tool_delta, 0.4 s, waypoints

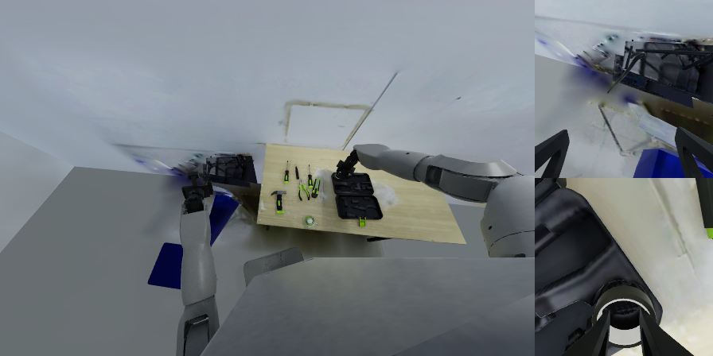R 467 854 471, -11 99 -13, -80 -1 60, 25. L -361 724 337, -31 63 71, 95 16 27, 89. Base. Head -15 62. Camera 911, 0 88 47, 100 0 0

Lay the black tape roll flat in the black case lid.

R496509500486480498519 L500500500500500500499 B500500500
